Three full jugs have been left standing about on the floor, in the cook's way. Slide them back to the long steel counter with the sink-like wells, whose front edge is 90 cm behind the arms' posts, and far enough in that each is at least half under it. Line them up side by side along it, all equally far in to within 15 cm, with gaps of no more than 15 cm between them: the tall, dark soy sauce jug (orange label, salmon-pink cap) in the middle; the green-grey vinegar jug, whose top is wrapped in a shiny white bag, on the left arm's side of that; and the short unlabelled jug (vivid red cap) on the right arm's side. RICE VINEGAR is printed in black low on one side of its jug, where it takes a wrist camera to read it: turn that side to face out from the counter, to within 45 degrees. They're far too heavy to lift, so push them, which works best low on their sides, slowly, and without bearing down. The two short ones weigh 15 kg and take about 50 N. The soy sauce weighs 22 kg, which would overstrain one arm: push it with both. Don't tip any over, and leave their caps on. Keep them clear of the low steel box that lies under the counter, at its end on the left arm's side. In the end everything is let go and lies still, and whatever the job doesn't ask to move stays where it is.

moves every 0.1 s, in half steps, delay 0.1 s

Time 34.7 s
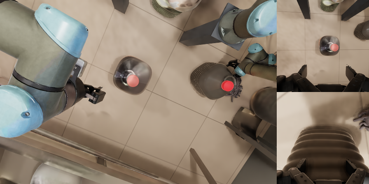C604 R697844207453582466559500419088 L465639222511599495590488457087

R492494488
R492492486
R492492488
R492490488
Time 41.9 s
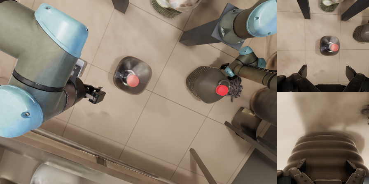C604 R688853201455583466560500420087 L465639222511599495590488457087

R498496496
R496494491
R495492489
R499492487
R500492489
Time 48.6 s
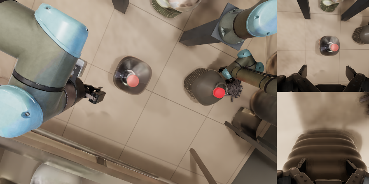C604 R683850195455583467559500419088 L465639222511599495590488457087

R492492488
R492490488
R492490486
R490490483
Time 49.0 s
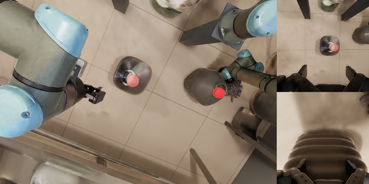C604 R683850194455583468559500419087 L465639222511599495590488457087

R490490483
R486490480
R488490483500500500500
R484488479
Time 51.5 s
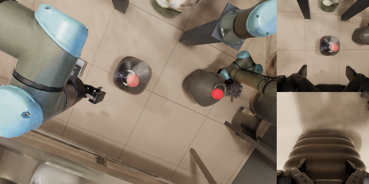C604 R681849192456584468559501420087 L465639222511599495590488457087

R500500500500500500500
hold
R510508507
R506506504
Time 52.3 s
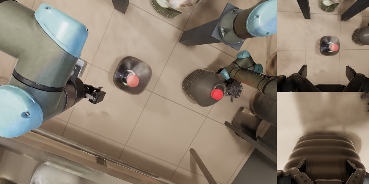C604 R681849193456584468559501420087 L465639222511599495590488457087

R497490488
R497496493
R498496490
R496496491
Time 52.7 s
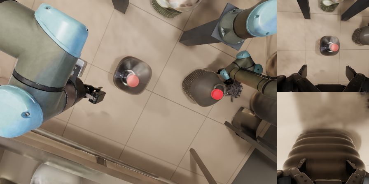C604 R680849192456583467560500420088 L465639222511599495590488457087

R493494490
R493492490
R490492487
R491492484
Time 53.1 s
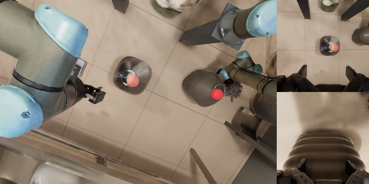C604 R680849192456584468560500420088 L465639222511599495590488457087

R488492483
R490492483
R485490481
R500500500500500500500
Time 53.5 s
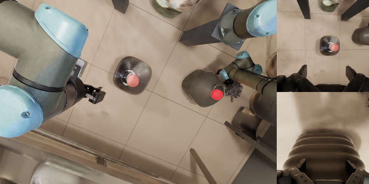C604 R680848191456584468560500420087 L465639222511599495590488457087

R500500500
R512502512
R510502508
R507502506
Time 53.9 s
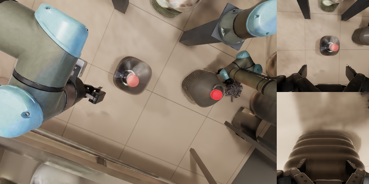C604 R681849193456584468560501420087 L465639222511599495590488457087

R500496496
R494494492
R493492490
R497492488
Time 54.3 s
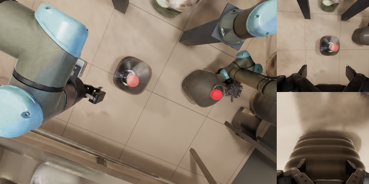C604 R680848192456584468560501420087 L465639222511599495590488457087

R498492490
R498492490
R496494491
R497494493
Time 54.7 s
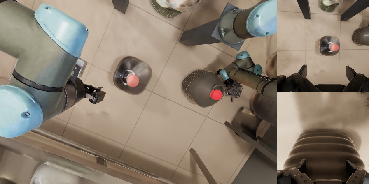C604 R679848191456584468560501420087 L465639222511599495590488457087

R494496492
R493494490
R491494489
R492492488
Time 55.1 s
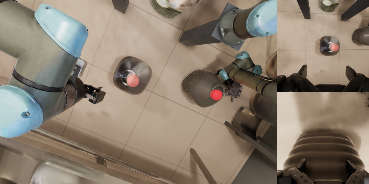C604 R679848191457584468560501420088 L465639222511599495590488457087

R492490488
R491490489
R490490487
R489492485497502499500
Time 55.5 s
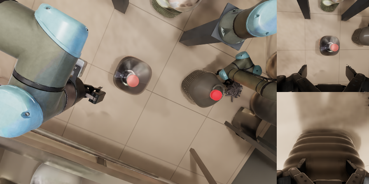C604 R678847190457584468560501420088 L465639222511599495590488457087

R492492486
R492490486
R491490489
R490490487
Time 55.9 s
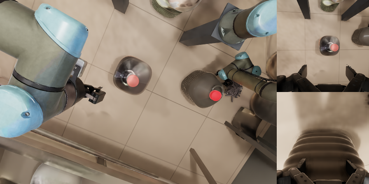C604 R677847189458585469560500420088 L465639222511599495590488457087

R490492487
R487492486
R489490485
R490490487
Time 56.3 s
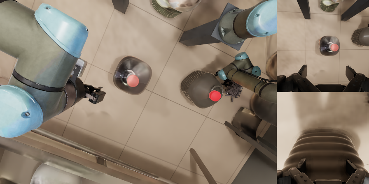C604 R677846189458585468560500420088 L465639222511599495590488457087

R485490482
R483490481
R500500500500500500500
R500500500
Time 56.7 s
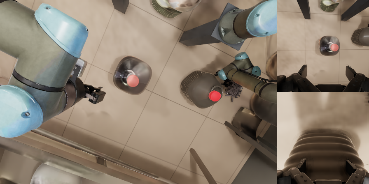C604 R676846189458585468560500420088 L465639222511599495590488457087

R511508510
R507506506
R504504505
hold
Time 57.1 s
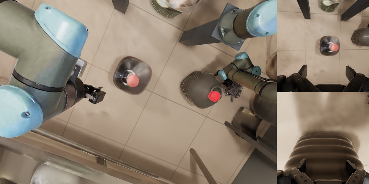C604 R677847190457585468560500420087 L465639222511599495590488457087

R504510505
R508522507
R509532509
R507534510498498501500
R504522505
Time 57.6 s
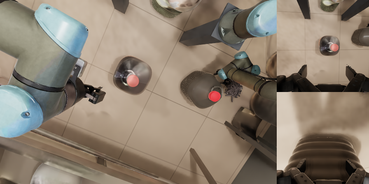C604 R679852191457585468560500420087 L465639222511599495590488457087

R502524504
R501526502
R499536503
R499532503
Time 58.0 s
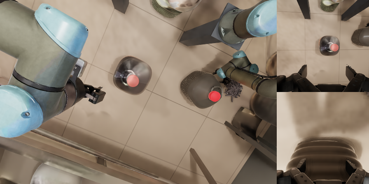C604 R679857192457584467561500421087 L465639222511599495590488457087

R491520495
R484506490
R483496486
R487494486
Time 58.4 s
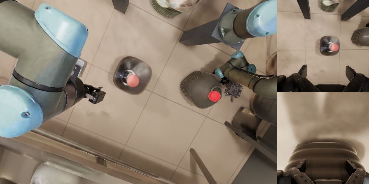C604 R677859190457584467561500421087 L465639222511599495590488457087

R491494491
R495494489
R498494490
R500492489
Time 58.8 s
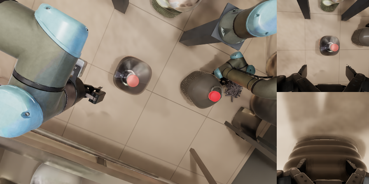C604 R675858189457584468561500421088 L465639222511599495590488457087

R498494490
R495494489
R494494487
R492492486
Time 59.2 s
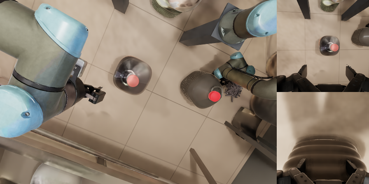C604 R675858189458585468561500421088 L465639222511599495590488457087

R492492486
R492492486
R493492485
R493492485
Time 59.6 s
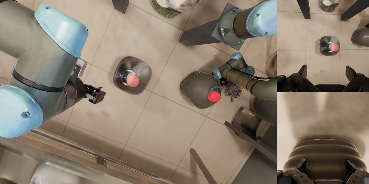C604 R674858188458585468561501421088 L465639222511599495590488457087

R493490484
R490490483
R492490482
R487490477
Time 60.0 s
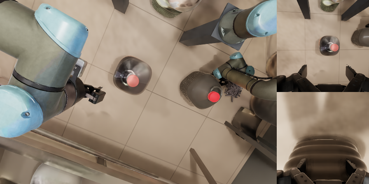C604 R674858188458585468561501421087 L465639222511599495590488457087

R500500500500500500500
hold
R510506507
R506504504
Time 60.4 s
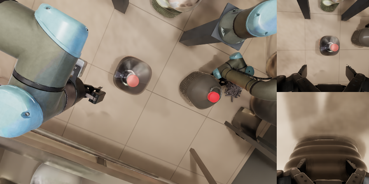C604 R674858189458585469561501421087 L465639222511599495590488457087

R505504502
R498496495
R495492489496498502500
R494490487
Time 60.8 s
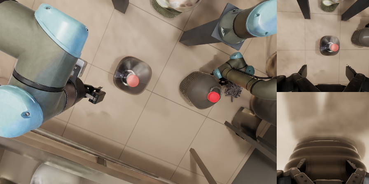C604 R674858188457585468561501421087 L465639222511599495590488457087

R497490488
R497496493
R496496491
R495496489
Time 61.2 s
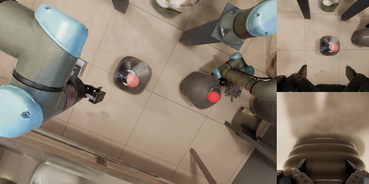C604 R674857187458584467562500421088 L465639222511599495590488457087

R492494488
R492492486
R490492483
R500500500500500500500
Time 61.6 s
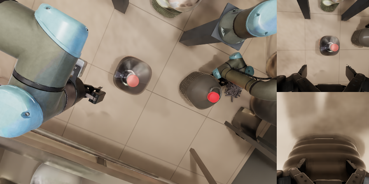C604 R673857187458585467562500421088 L465639222511599495590488457087

hold
R504500505
hold
hold
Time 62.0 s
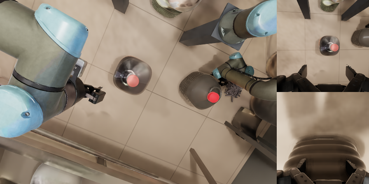C604 R673857188458585467562500421087 L465639222511599495590488457087

R498494495
R495490489498502501500
R496488486
R499490487
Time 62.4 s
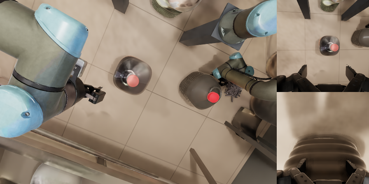C604 R673857187458584467562501421087 L465639222511599495590488457087

R496492486
R495492485
R493492484
R493490484
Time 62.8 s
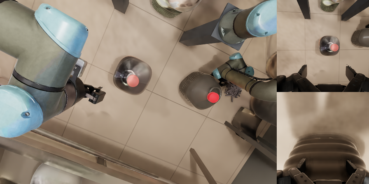C604 R673856187458585468562501421088 L465639222511599495590488457087

R493490484
R493490484
R489490481
R486488480
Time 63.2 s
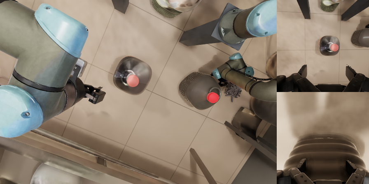C604 R672856187458585468562501421088 L465639222511599495590488457087

R488490479
R483488477
R500500500500500500500
hold
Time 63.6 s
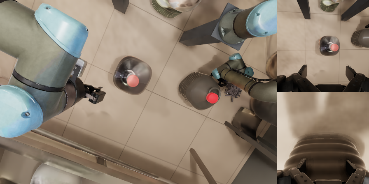C604 R671856186458585468562501421087 L465639222511599495590488457087

R509506505
R505504502
R503504503
R497498497
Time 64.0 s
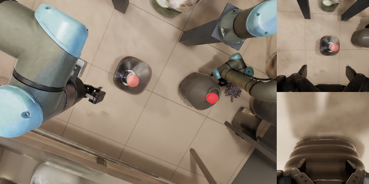C604 R672857187458585468562501421087 L465639222511599495590488457087

R494494492497500499500
R492492488
R497492488
R496494491
